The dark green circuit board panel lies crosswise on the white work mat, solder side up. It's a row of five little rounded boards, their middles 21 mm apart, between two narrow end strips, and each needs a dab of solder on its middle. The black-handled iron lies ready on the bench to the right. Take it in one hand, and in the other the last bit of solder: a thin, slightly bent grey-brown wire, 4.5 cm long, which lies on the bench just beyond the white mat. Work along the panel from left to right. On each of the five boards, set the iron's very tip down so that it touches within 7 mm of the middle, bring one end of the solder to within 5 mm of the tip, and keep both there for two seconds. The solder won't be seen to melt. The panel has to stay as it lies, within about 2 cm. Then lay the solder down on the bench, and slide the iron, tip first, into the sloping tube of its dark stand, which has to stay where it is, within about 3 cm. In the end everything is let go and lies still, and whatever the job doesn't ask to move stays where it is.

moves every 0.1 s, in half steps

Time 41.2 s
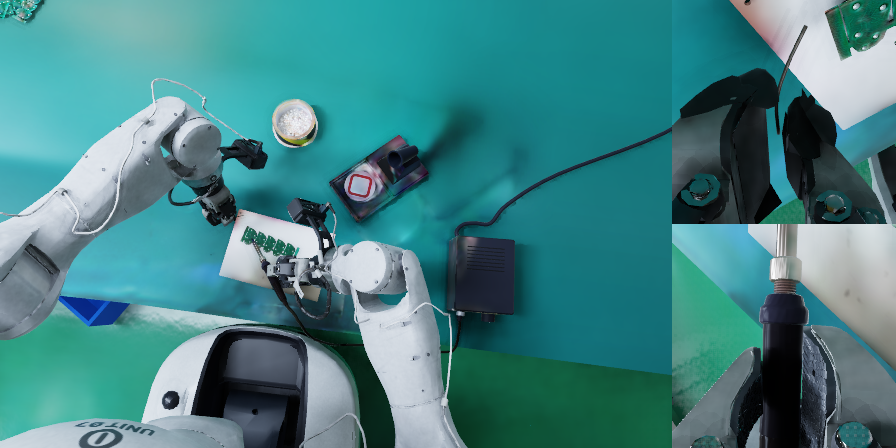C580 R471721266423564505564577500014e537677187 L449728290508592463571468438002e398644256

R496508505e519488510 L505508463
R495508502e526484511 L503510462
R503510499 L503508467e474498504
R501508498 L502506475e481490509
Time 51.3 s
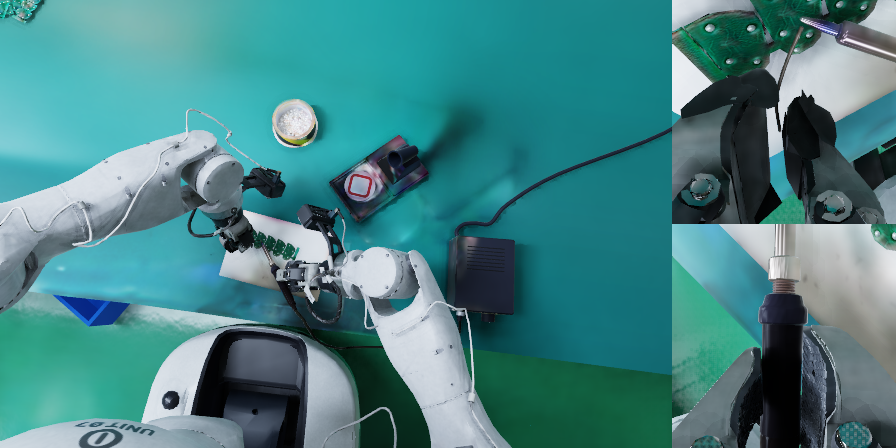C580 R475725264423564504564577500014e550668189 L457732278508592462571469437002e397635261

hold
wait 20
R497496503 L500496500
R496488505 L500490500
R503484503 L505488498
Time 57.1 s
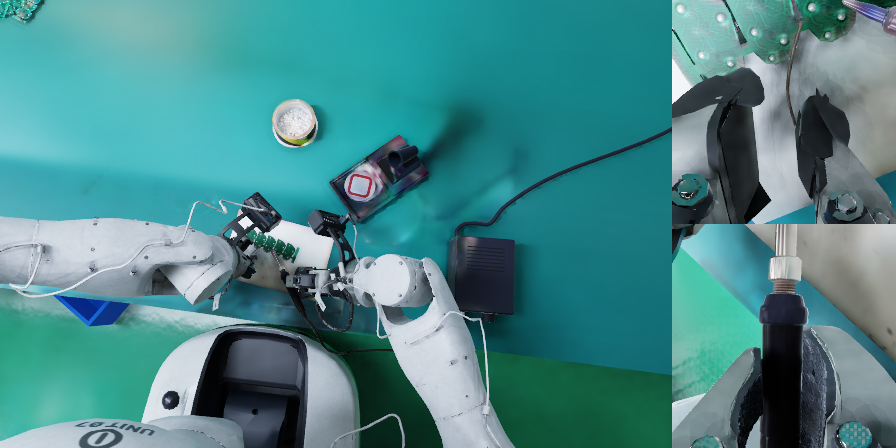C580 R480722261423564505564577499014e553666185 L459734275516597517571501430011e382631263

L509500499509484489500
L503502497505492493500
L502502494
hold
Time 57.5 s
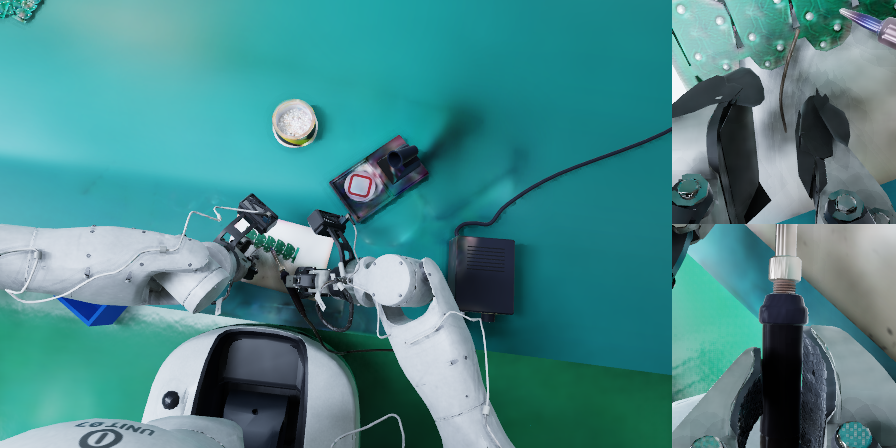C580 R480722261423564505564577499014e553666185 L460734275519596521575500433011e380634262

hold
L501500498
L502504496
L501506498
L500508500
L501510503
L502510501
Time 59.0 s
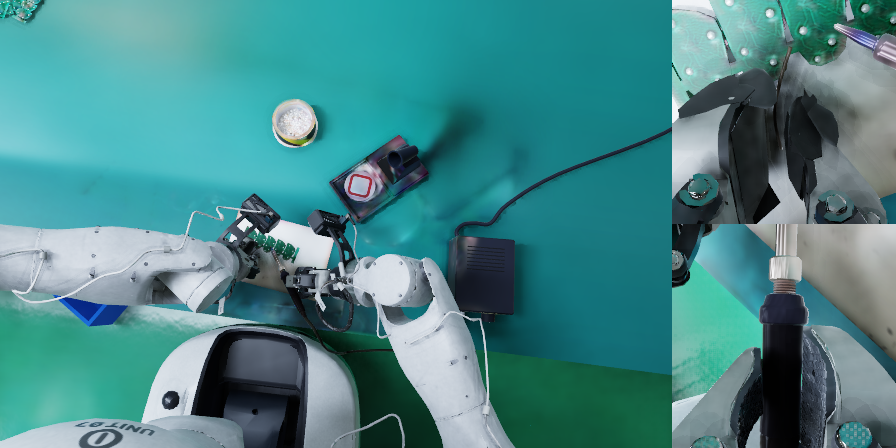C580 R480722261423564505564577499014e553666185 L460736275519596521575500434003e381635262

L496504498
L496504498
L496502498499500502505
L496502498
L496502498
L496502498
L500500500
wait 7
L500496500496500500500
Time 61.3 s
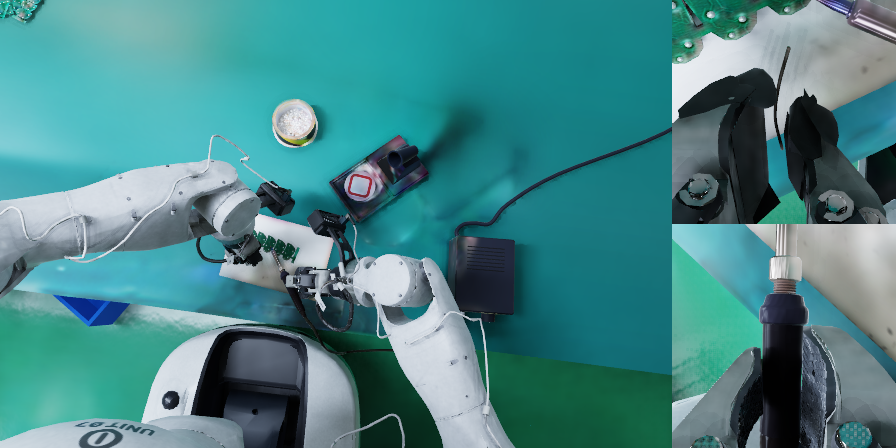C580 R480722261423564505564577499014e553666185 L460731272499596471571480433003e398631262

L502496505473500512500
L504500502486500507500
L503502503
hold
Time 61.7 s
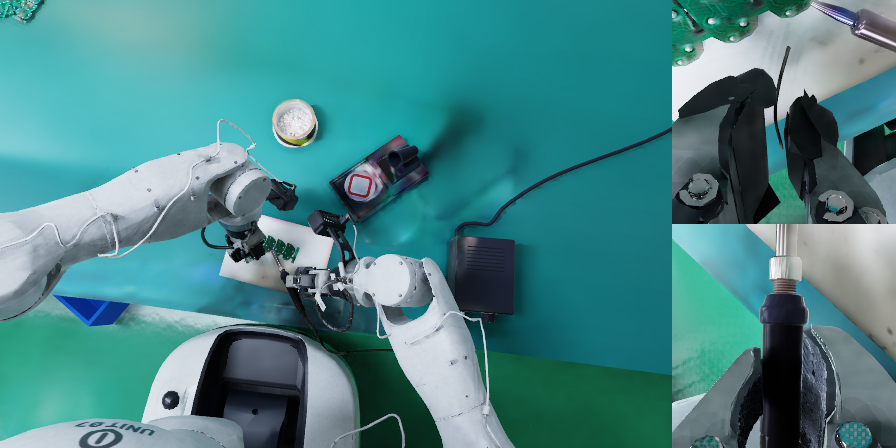C580 R480722261423564505564577499014e553666185 L460730273495593462572477435003e406633259

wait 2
R498502504 L505500504
R498504506 L508502508
R495506507 L509504508
R496508505 L509504508
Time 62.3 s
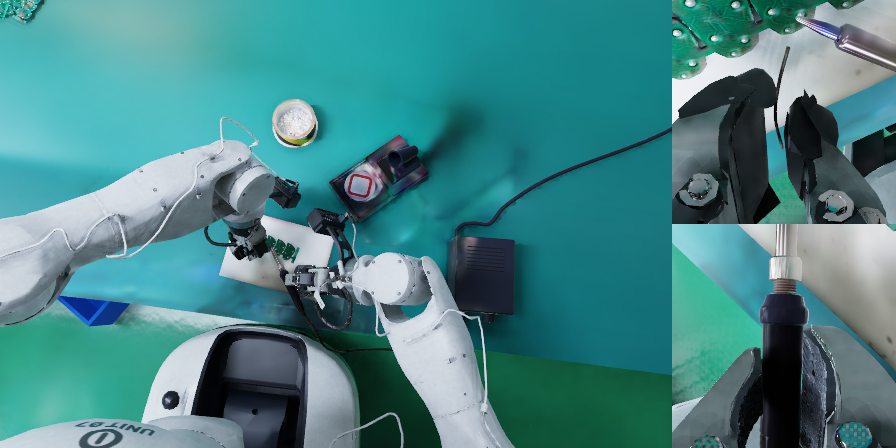C580 R479723262423564505564577500014e553666186 L461731274495593463572477435003e408634258

R498506504 L506504507
R499506502 L504504506
R499506502 L505506504
R500510500 L506506502
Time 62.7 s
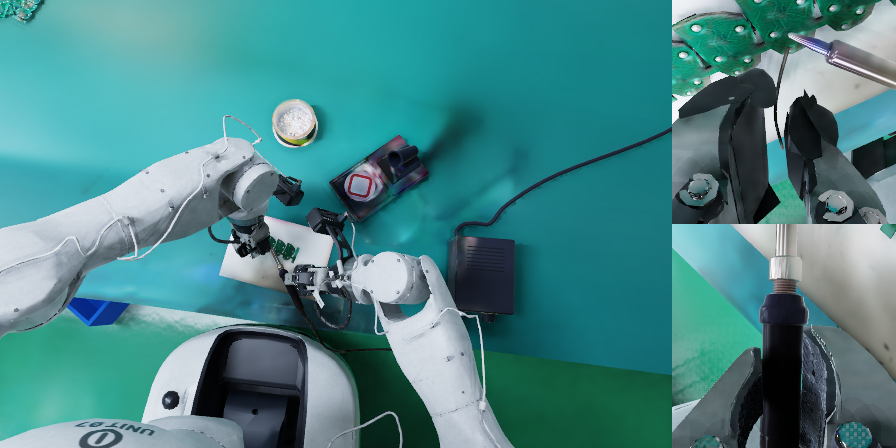C580 R479723262423564505564577500014e552667186 L463731275495593463572477435003e411635256

R501512498 L502506501
R501508498
R501504498
hold
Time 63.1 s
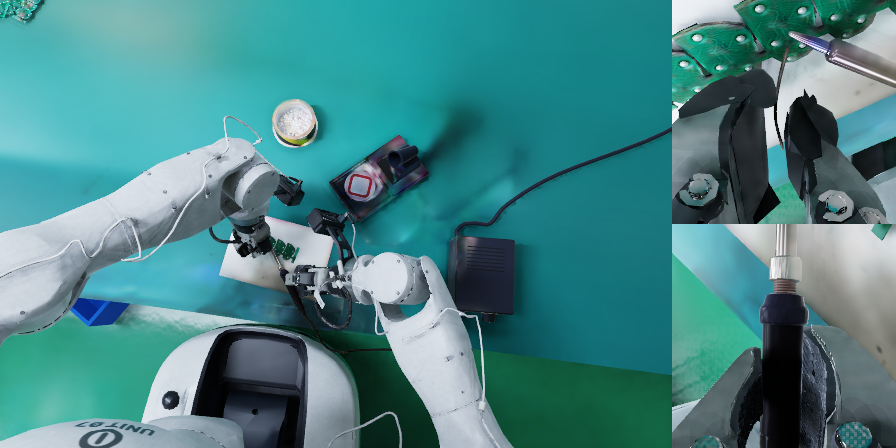C580 R479724262423564505564577500014e552667186 L463732275495593463572477435003e412636256

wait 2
R500504500
R501506498
R501506498
R501504498
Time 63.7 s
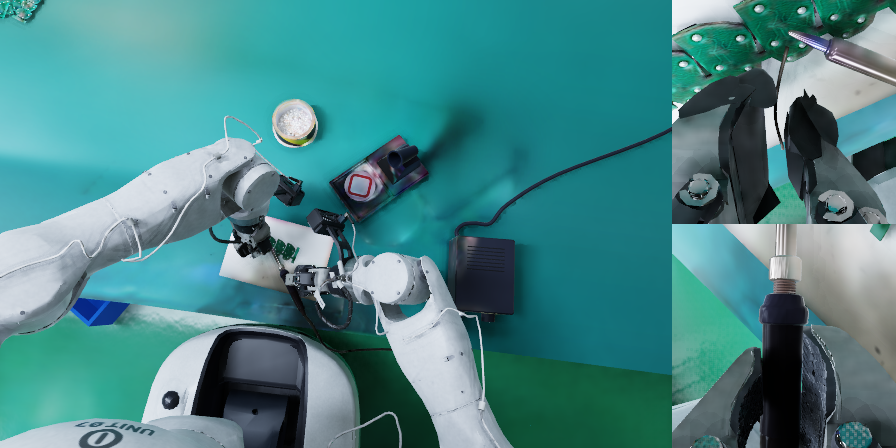C580 R479725262423564505564577500014e552667186 L463732275495593463572477435003e412636255

R501504498
R500504500
R500504500
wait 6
R501502498 L502502501
L506502502
L504504502
L501504503
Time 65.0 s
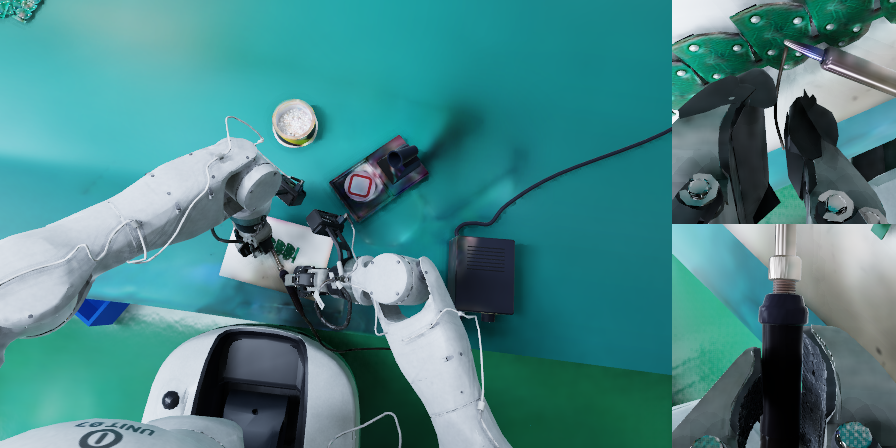C580 R479725262423564505564577500014e552667186 L463732275495593463572477435003e414636254

hold
hold
hold
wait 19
R499494502 L500494500
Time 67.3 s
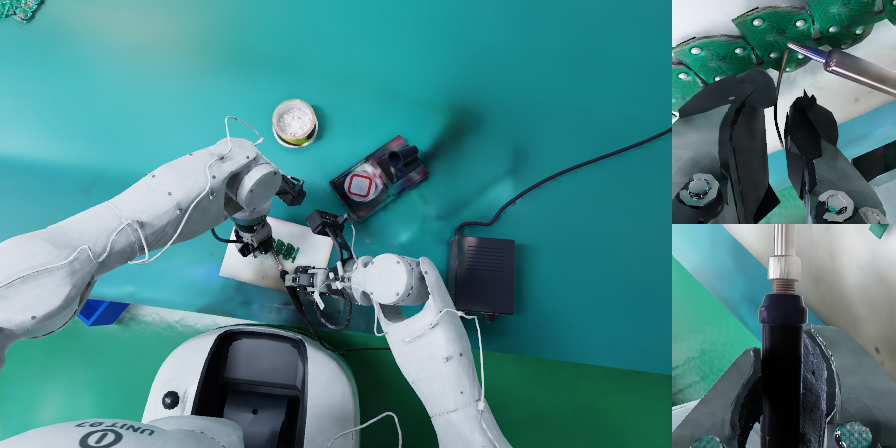C580 R479725262423564505564577500014e552667186 L463733275495593463572477435003e414636254

R498488506 L500490500
R503482503 L505486498
R508480501 L515484491
R510484498 L519488486
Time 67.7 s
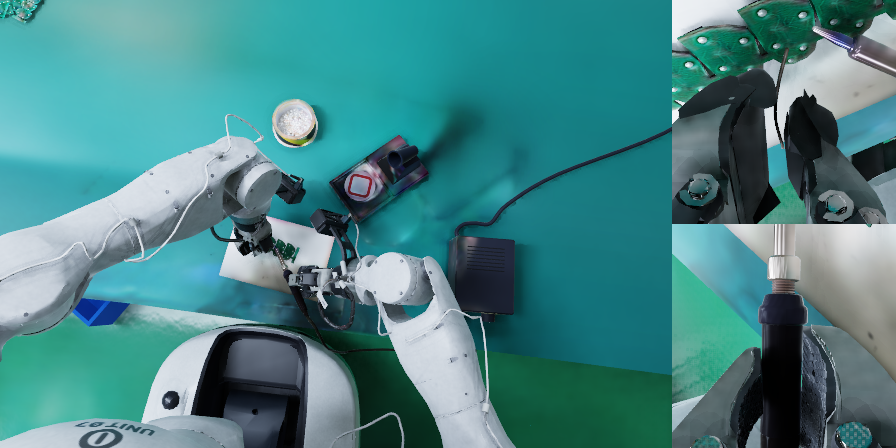C580 R481724262424565505565576499014e553666186 L464731276495593464573478435003e413635255

R509490495 L520492484
R507492494 L517494486
R502496496 L514498488
R497498497 L512502488
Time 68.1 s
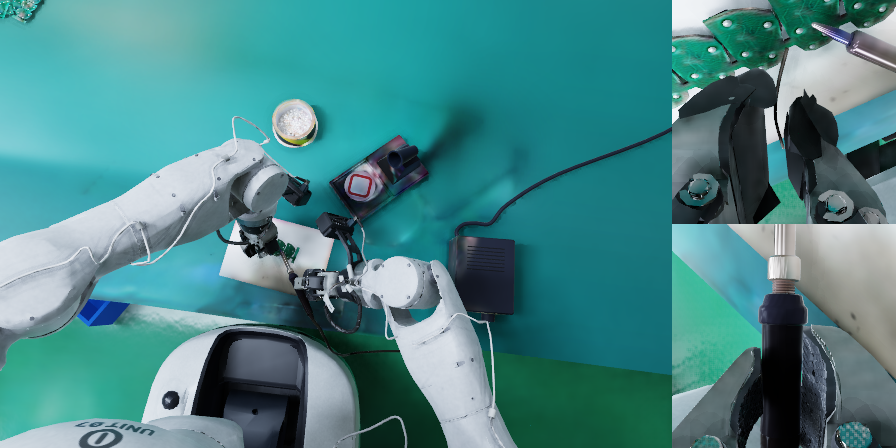C580 R483724260424565504565576499014e555665184 L466731275495593464572478435003e415635254

R496500498 L510502487
R497502501 L507502490
R497504501 L504502491
R497502501 L502502490
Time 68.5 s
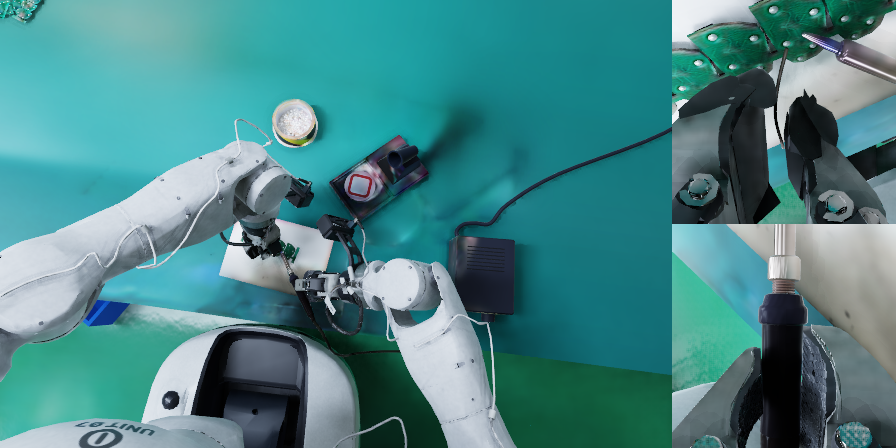C580 R484725260424565504565576500014e555665184 L467732274496593464573478435003e417636253

L501500492
R497500501 L503498493
R497500503 L501498492
R497500503 L501498492
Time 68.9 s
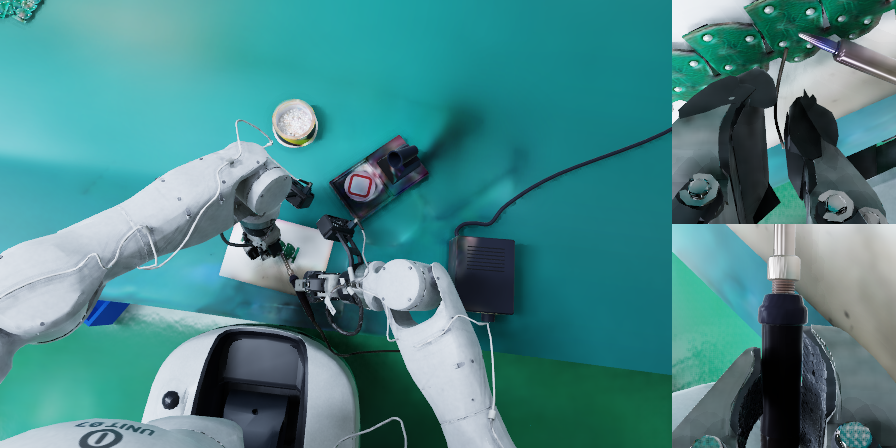C580 R484725259424564504564576500014e555665184 L467732274495593463572478435003e417636253

L502498494
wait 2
R497500503
R497500503
R497500501 L503502499498502499500
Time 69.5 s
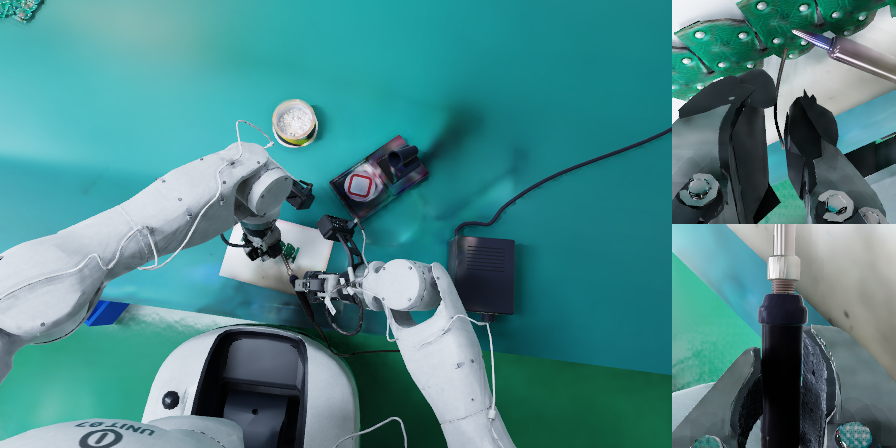C580 R484725259424564504564576500014e554665184 L468732273495593462572477434003e418636252

R498502499 L506504501
L504504500
L500504500
hold
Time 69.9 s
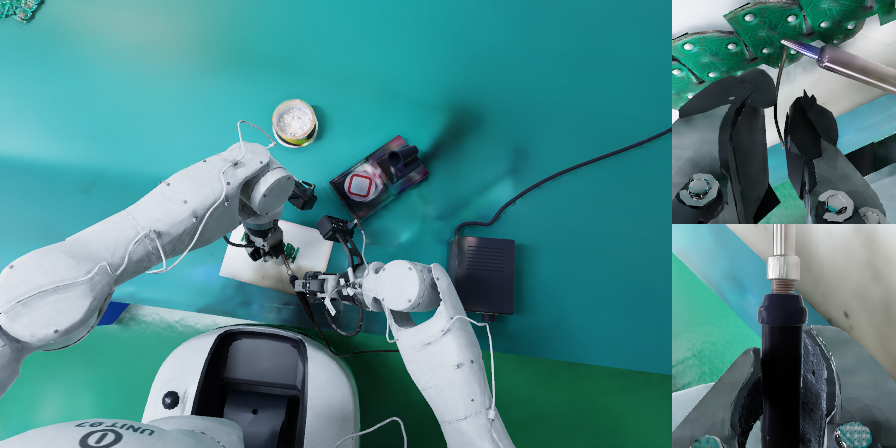C580 R483725259424564504564577500014e554665184 L468732273496592462572476434003e420637251

hold
hold
hold
hold
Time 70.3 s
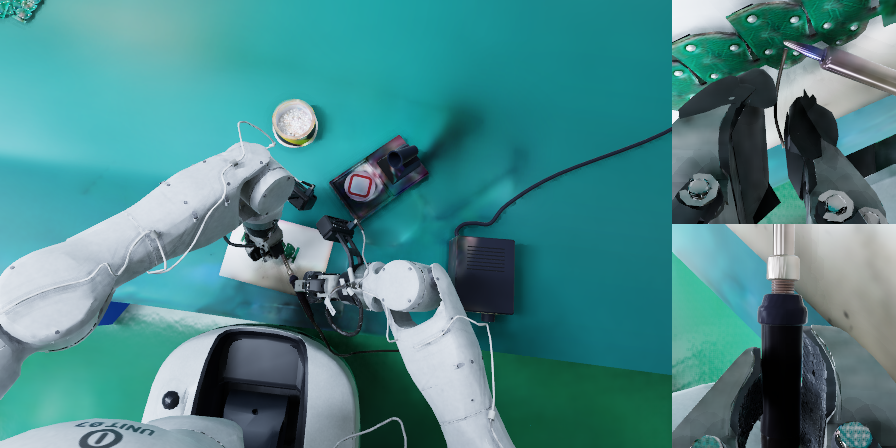C580 R483725259424564504564577500014e554665184 L468732273495592462572477434003e420637250

hold
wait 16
R498492504 L500496500
R496486505 L500490500
R503482503 L504486500
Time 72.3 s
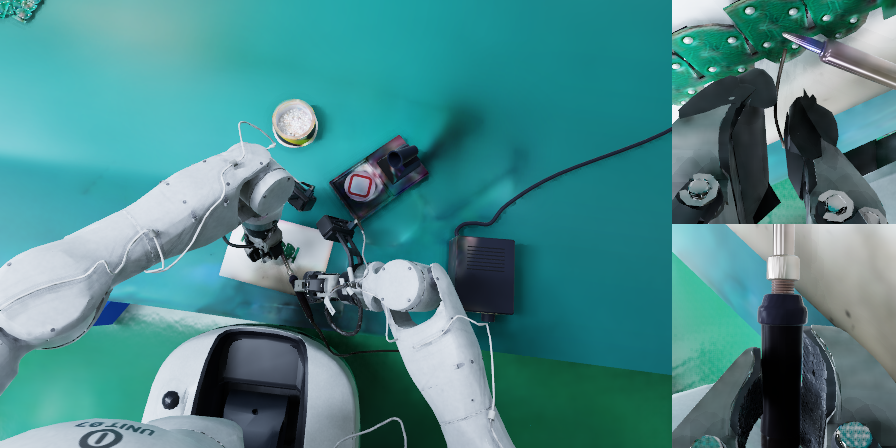C580 R484725259424565505565576499014e555665183 L468732273495592462572477434003e419637251

R510478502 L512486498
R512484497 L518492494
R512492492 L518496493
R508494492 L514498493
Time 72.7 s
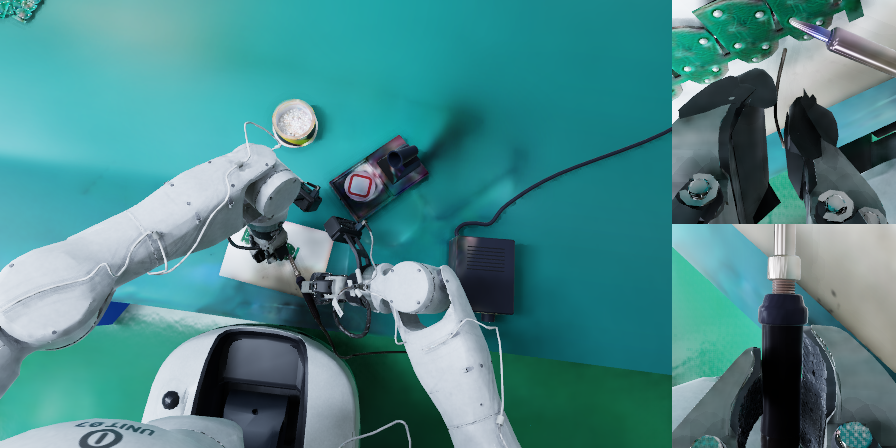C580 R487724258424565505565576499014e556663182 L471730272495593462571477434003e421636250

R504496495 L509502495
R500498496 L507504494
R499500497 L507506494
R499502497 L503506497
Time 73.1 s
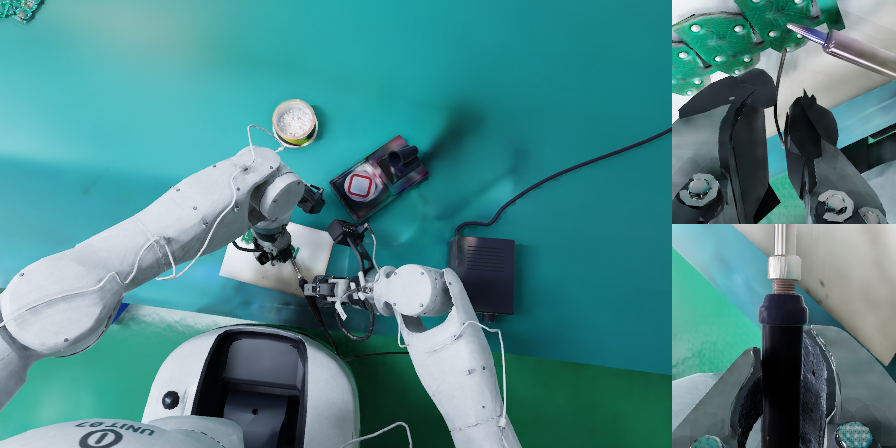C580 R488725257424565505565576499014e557663182 L472731271495592462571477434003e423637248

R498504499 L501504498
R498502499
hold
hold
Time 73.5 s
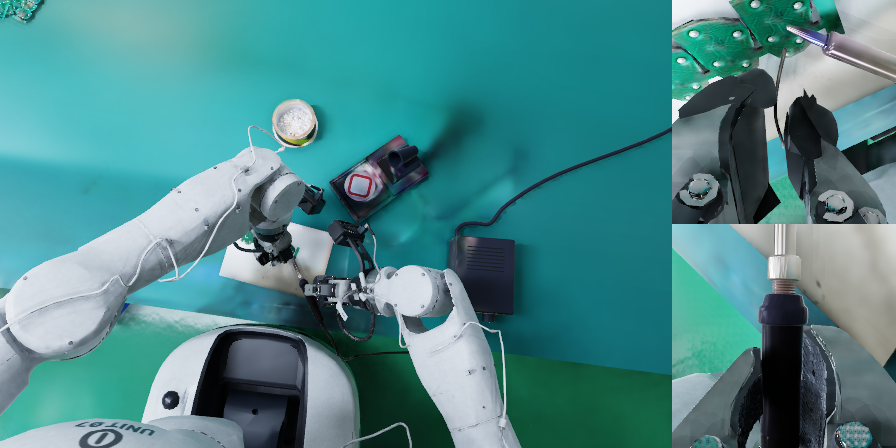C580 R488725257424564505564577500014e557663181 L472732271495592462572477434003e424638247

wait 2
R498502499 L504504502
L507506503
L506504501e512504488
L501504503
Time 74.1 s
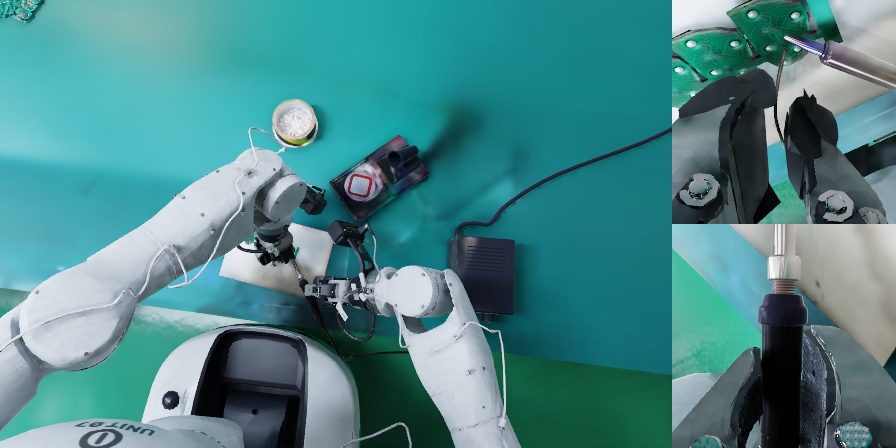C580 R488725257423564505564577500014e557663181 L473732271495593463571477434003e427639245

L503502503
L504500502
L504500502
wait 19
R499484502 L495482517505500498500
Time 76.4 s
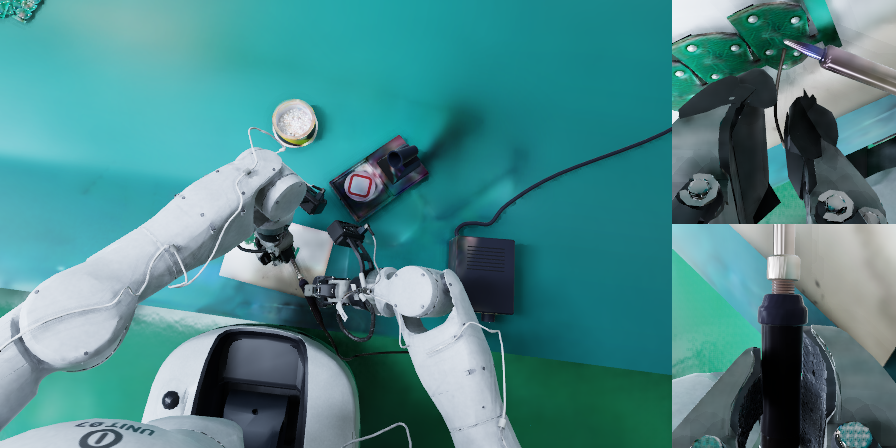C580 R488725257424564505564577499014e557663181 L473732272496593463572477434003e426638246

R501468503 L492464534510502498500
R511444511 L482464573522506494500
R516430520502502501490 L482480599531508489500
R518430529502514501490 L470500611538508488500
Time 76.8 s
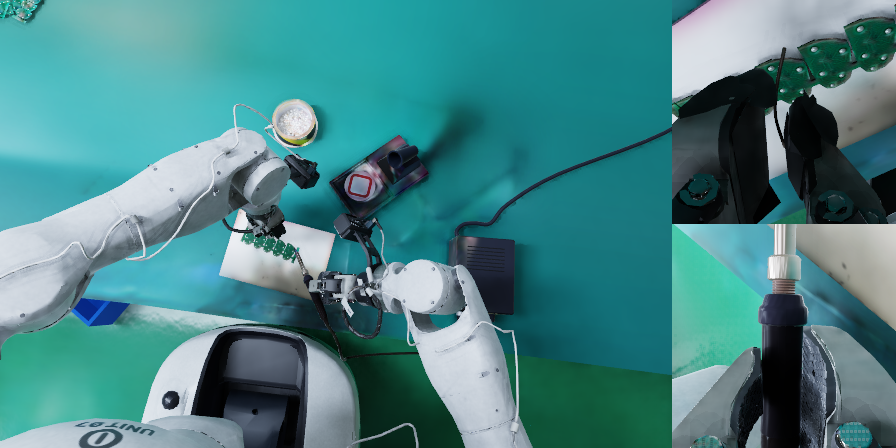C580 R491716260424565507565576496014e560660181 L470728288501598480569485429003e414632256

R516436529502524501490 L470514611540508489500
R514446528500532500490 L475526583534506491500
R513452530500536500490 L481532564532506492500
R510458533500542500490 L488532534519504495500
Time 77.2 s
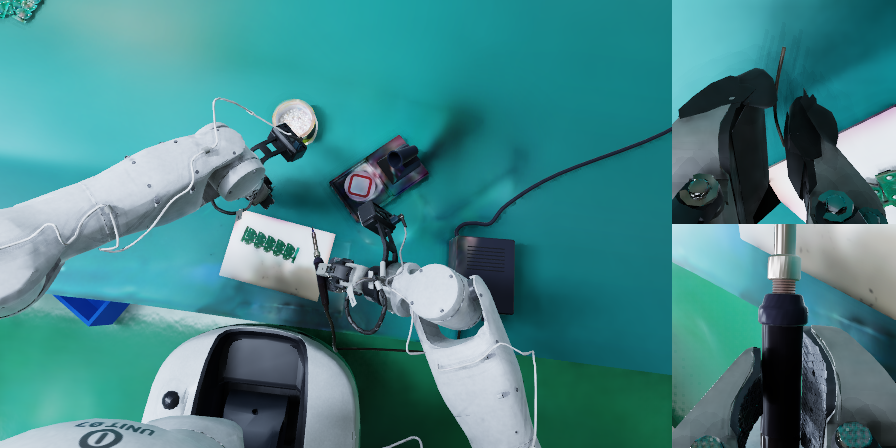C580 R495707267429566525562575478014e562657176 L466732306508600505565499424003e407631260

R508462536497544501490 L492532509507502499500e495526491
R507466540499546502490 L498520499e499522491
R505468545501548503490 L503508493
R504472547498550504490 L502502496498500499516
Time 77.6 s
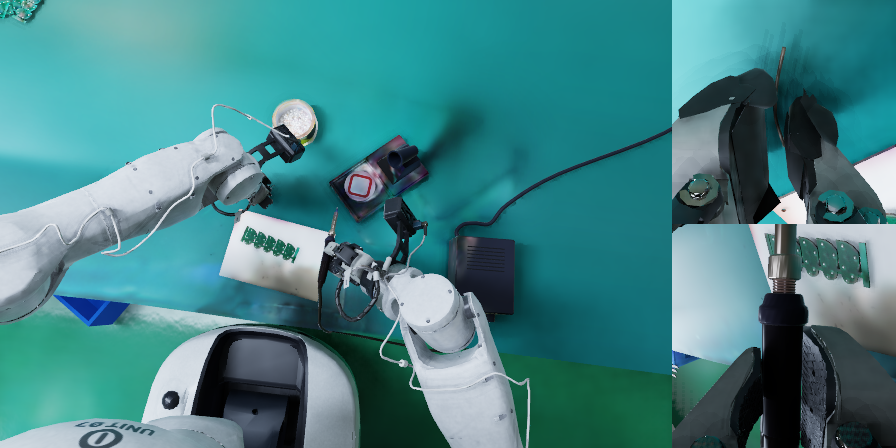C580 R499703276444568547550574455014e557661171 L465735307509599507565500424005e406634259

R503472554498550504490 L499502497500500500516
R505472561500548504490 L499500497500500500511
R508474567502548505490 L501496498
R513478571504548506490 L492466494502500496540
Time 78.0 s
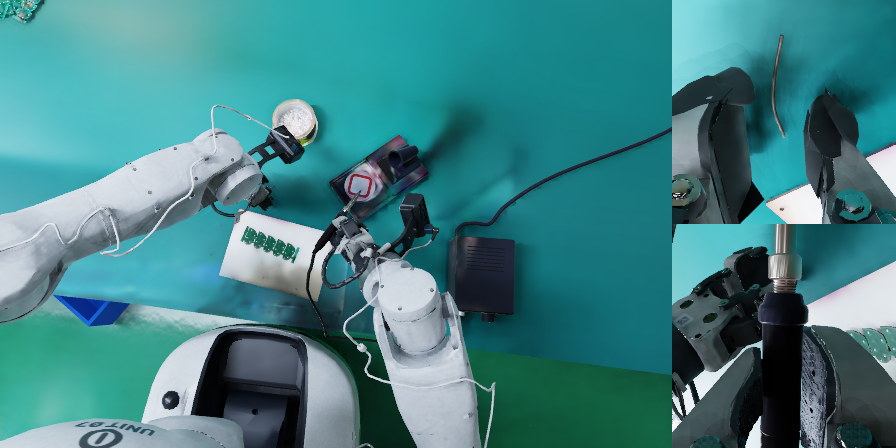C580 R503701288464568564529573438014e546672173 L465735306509599507565500424023e403633260

R515480572502544505490 L482436490504500495540
R526494567499540502490e505498554 L459422485513502486530
R516492544502522501490 L468446482513502486511
R512494542503520503490 L450444470514502482500
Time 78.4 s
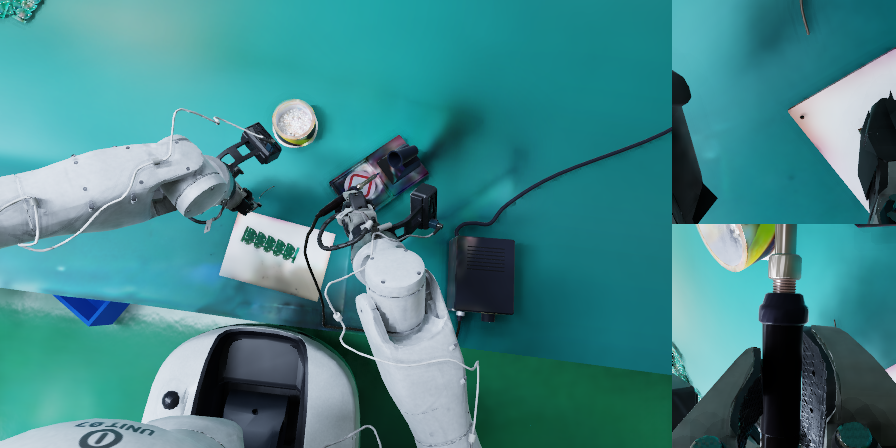C580 R508701299480569570512573432014e545673181 L457723303517597515565500424059e383624264

R519500547501522503490e474514535 L441440460519502476500
R519502547500522504490e482508536 L419442457519502476500e339484468
R514500532503512503490 L453470467510502487500e407500473
R505500519 L488492482
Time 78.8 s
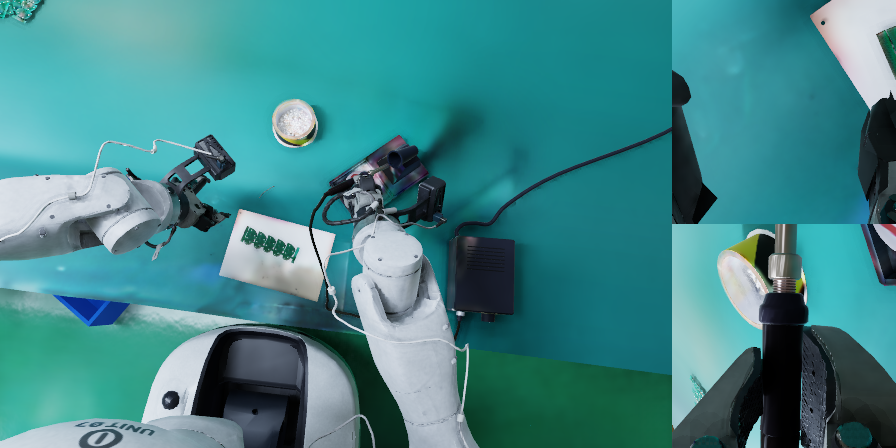C580 R513703305488569572503572431014e542674186 L446715297528593525565500424059e360621261

R502496510 L507496494
R499492506e518488508 L503498499
R496490505e517490507
R498492504
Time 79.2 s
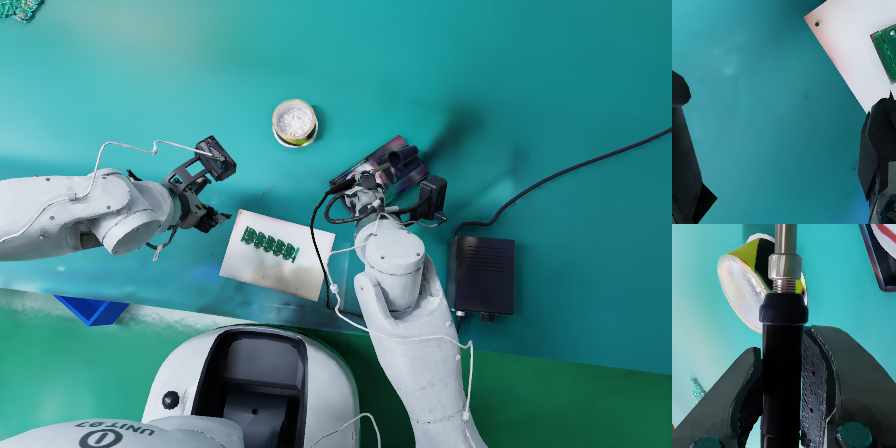C580 R513704306488569572503572431014e544673186 L446714297529592525565500424059e360621261

R497490503
R497490503
R497492503
R497494503
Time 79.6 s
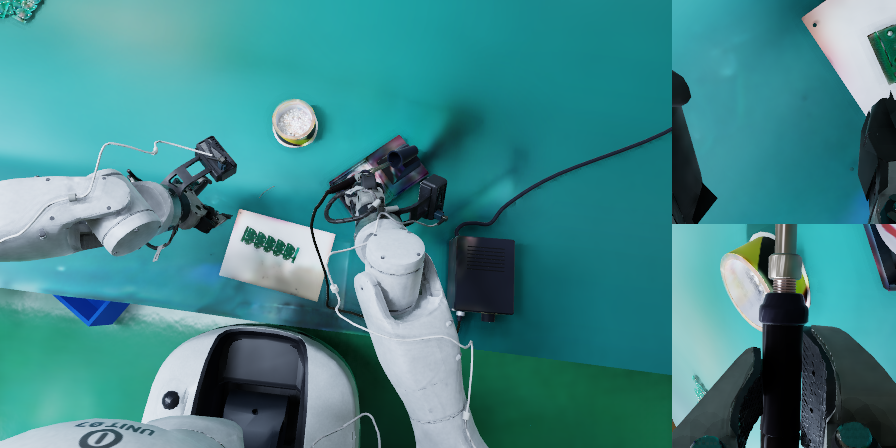C580 R513703306488568572502573432014e544673186 L447714297529592525565500424059e360621261

R497496501
hold
hold
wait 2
R503502503
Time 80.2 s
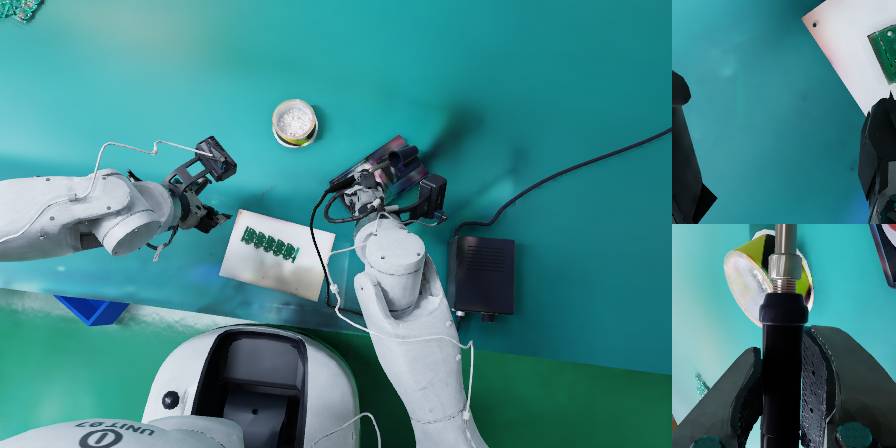C580 R513702307487568572502573432014e544673187 L447714297529592525565500424059e360621261

R507506505
R512510507499500497490e528480512
R511508505e534474512
R513508505
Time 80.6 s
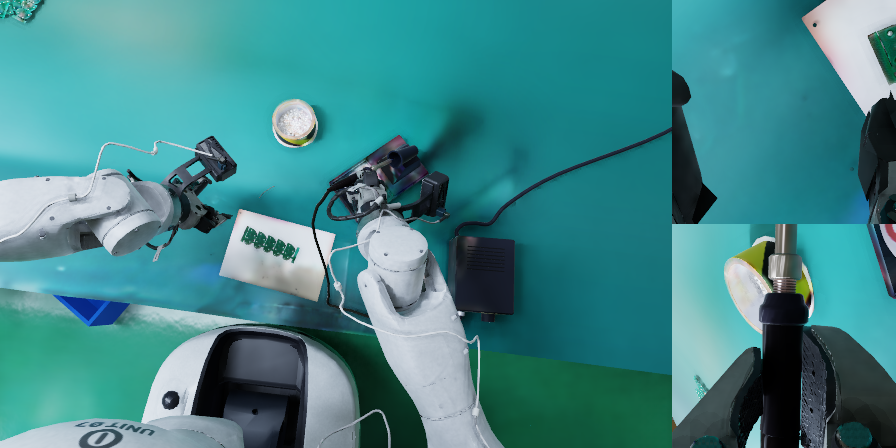C580 R514703308487568572503573432014e548670188 L446714297529592525565500424059e360621261

R510510507
R510510507
R513510505e528476510
R513510505e532472512
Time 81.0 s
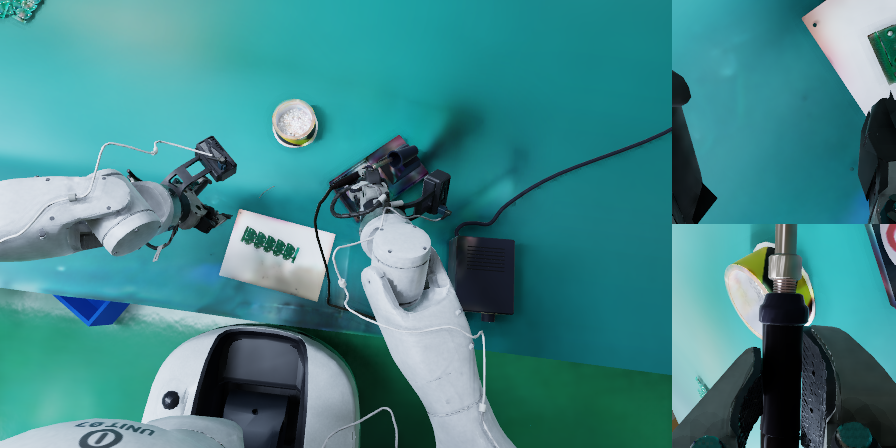C580 R515705309487568572502573432014e551667189 L446714297529592525565500424059e360621261

R517512505
R512510507
R512510507
R512510507e516482509
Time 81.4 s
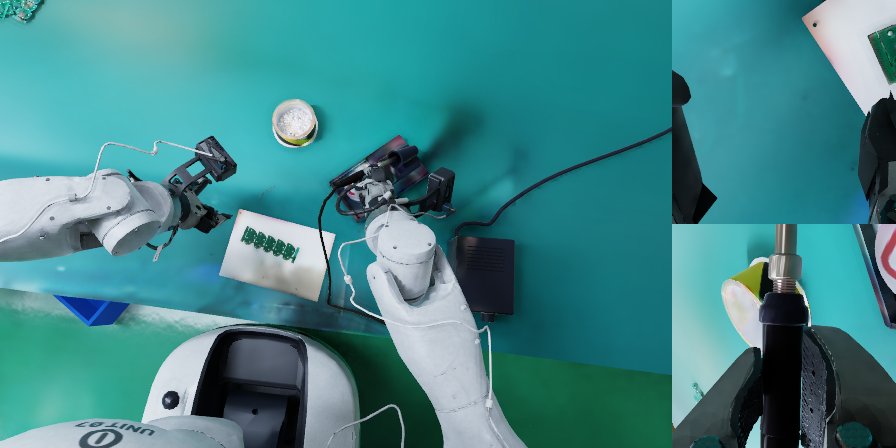C580 R517706310487568572503573432014e553665190 L446714297529592525565500424059e360621261

R513510505e519480510
R515510506
R512510507
R510510507
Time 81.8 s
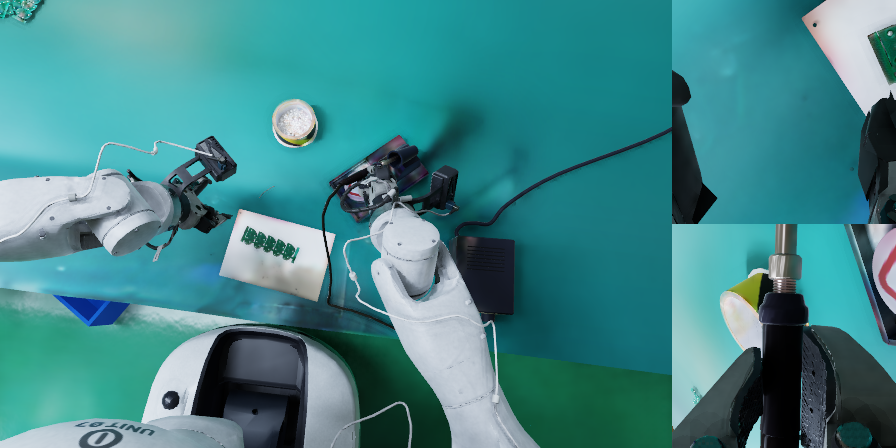C580 R519708311487568572503573432014e556663192 L446714297529592525565500424059e360621261

R513510505
R513510505e510488507
R513510505e511486509
R512510507
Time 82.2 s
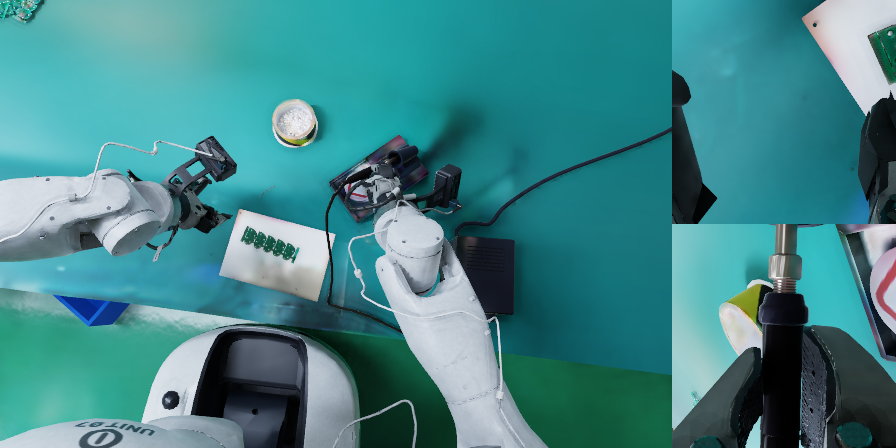C580 R521710312488568572503573432014e557661193 L446714297529592525565500424059e360621261

R512510507
R512508507
R512508507
R509508504
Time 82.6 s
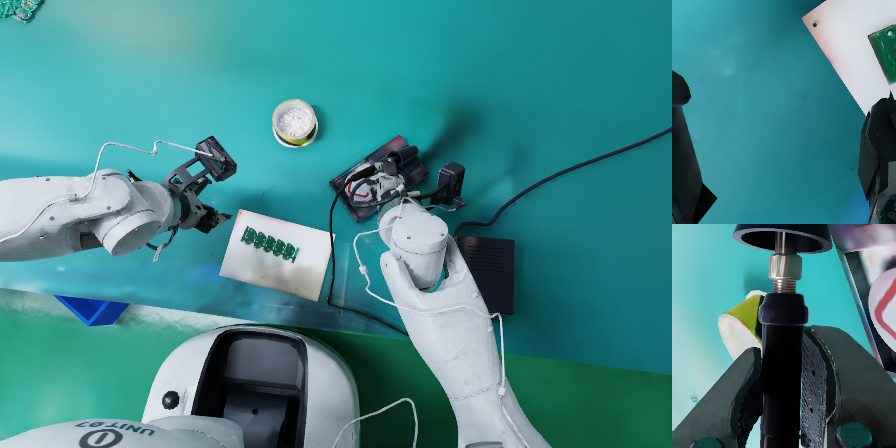C580 R523711314488568572503573432014e557661194 L446714297529592525565500424059e360621261

R507508503
R507508505
R508508506
R508506506
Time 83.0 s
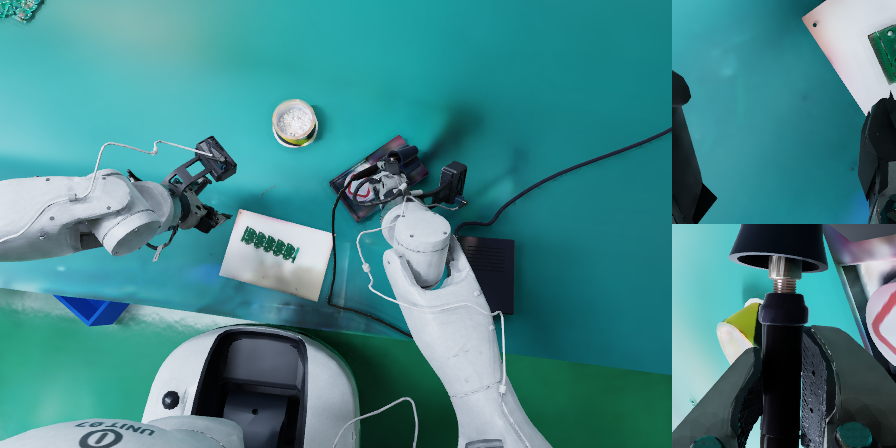C580 R524712315488568572503573432014e557660194 L446714297529592525565500424059e360621261

R507506505e506492507
R500500500
R500500500
hold
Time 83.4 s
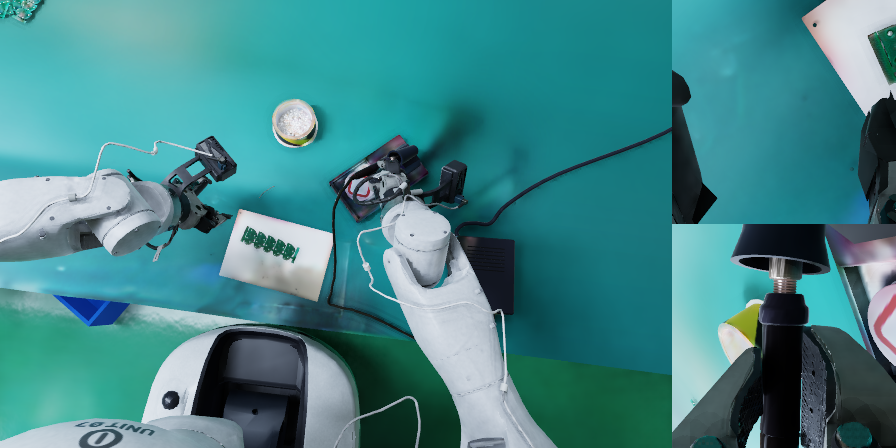C580 R524712315488568572503573432014e558660195 L446714297529592525565500424059e360621261

hold
hold
hold
R500504500500500500523
R498504499500500500523
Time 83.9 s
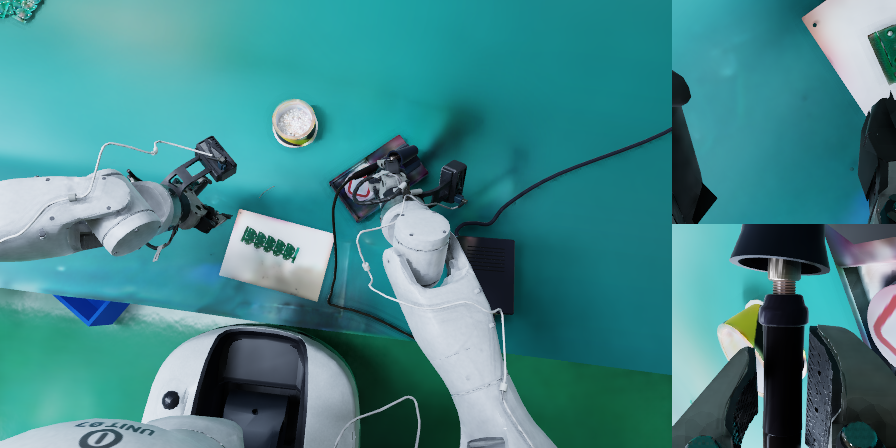C580 R524712315488568572503573432025e558660195 L446714297529592525565500424059e360621261

R498504499499500502535
R497506497499500502522
R500498489500500500518
R502488481500500500508
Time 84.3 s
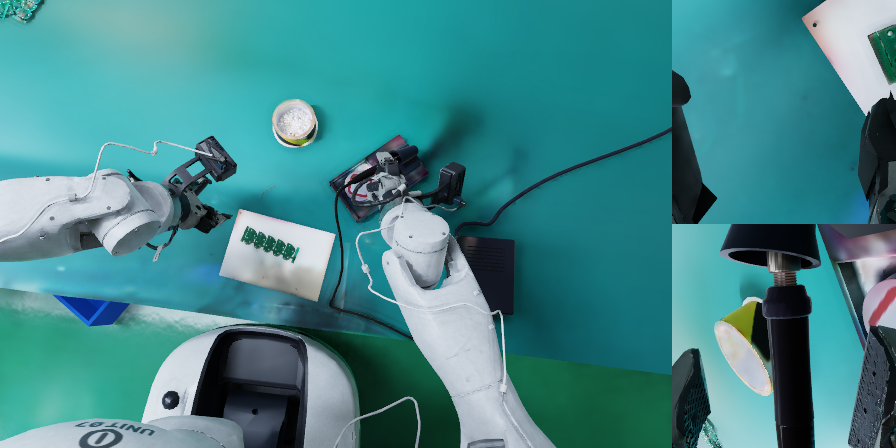C580 R523712314487568572503573432057e558659193 L446714297529592525565500424059e360621261

R508462460
R514444443
R515426439
R512418442
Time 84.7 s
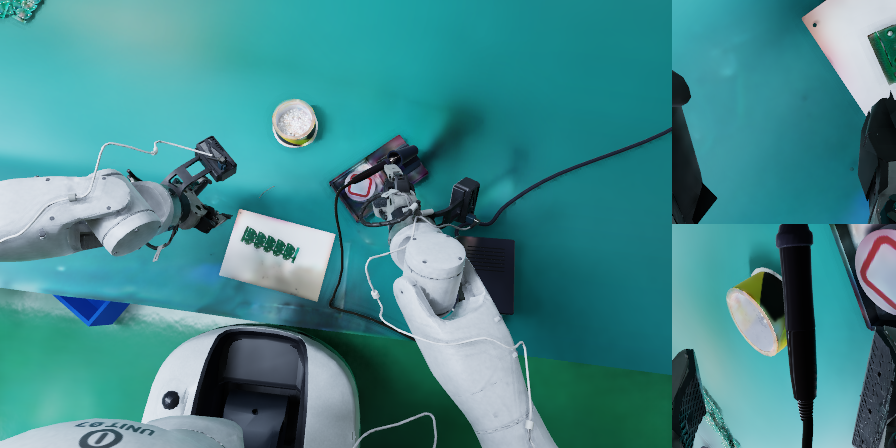C580 R526700303487568572502573432059e564653186 L446714297529592525565500424059e360621261

R508448466
R503484488
R500502496
hold
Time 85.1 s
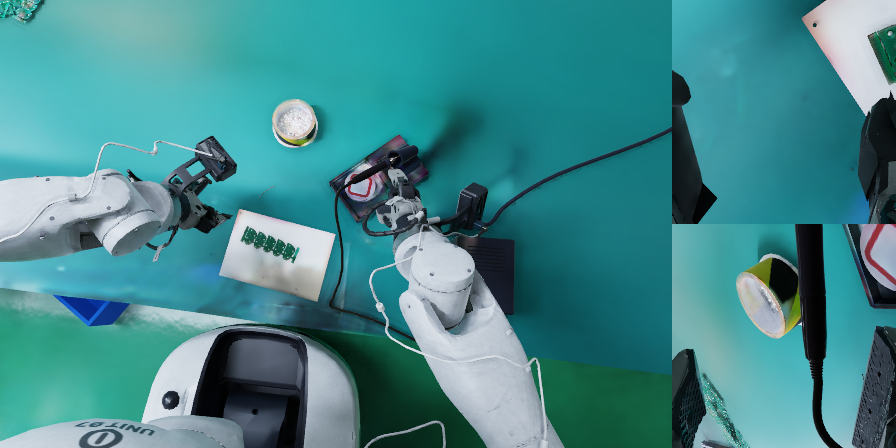C580 R526696301487568572503573432059e567650183 L446714297529592525565500424059e360621261

hold
hold
hold
hold
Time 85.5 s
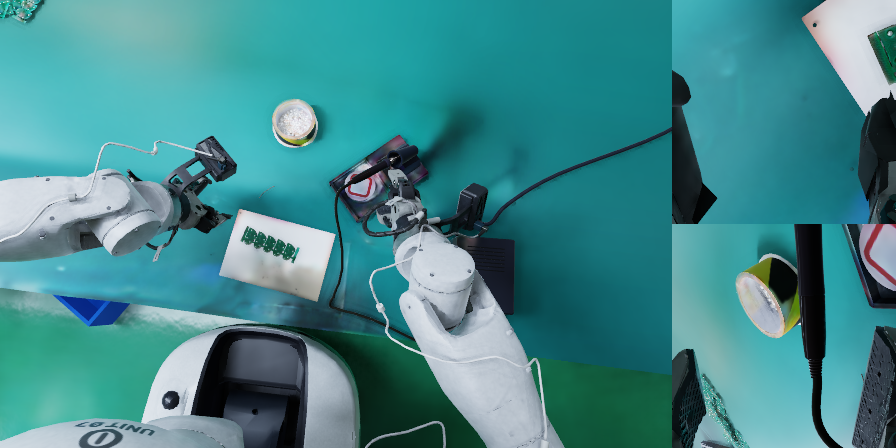C580 R526696300487568572503573432059e567649183 L446714297529592525565500424059e360621261

hold
hold
hold
hold
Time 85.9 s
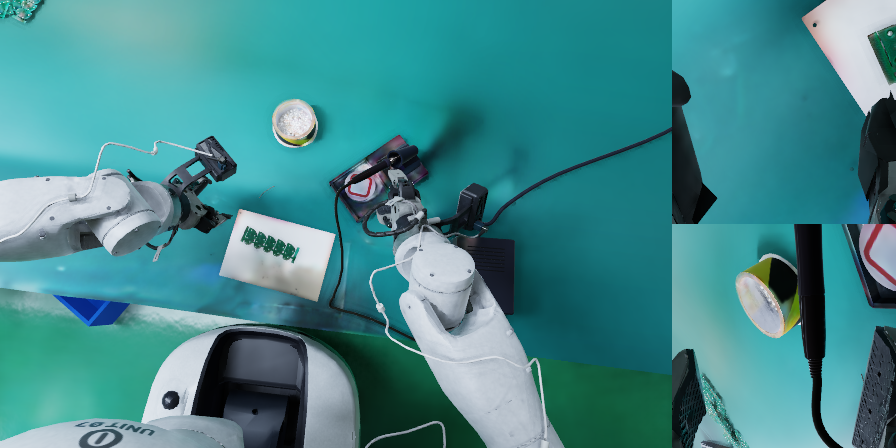C580 R526696300487568572503573432059e567649183 L446714297529592525565500424059e360621261

hold
hold
hold
hold
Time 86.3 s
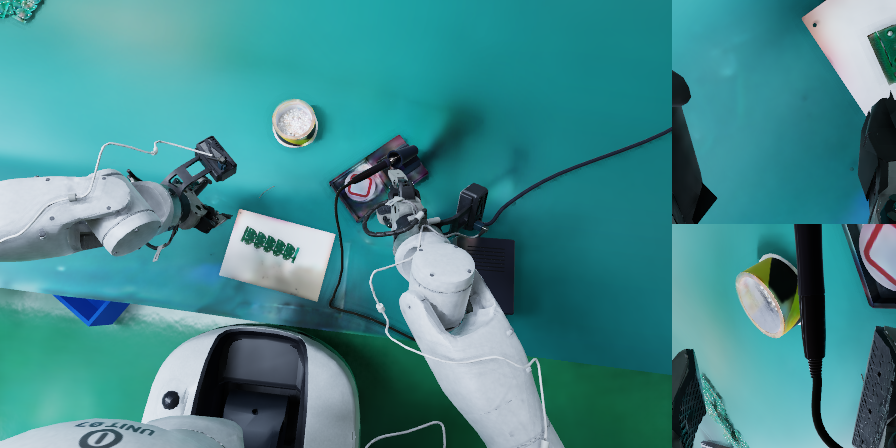C580 R526696300487568572503573432059e567649183 L446714297529592525565500424059e360621261

done
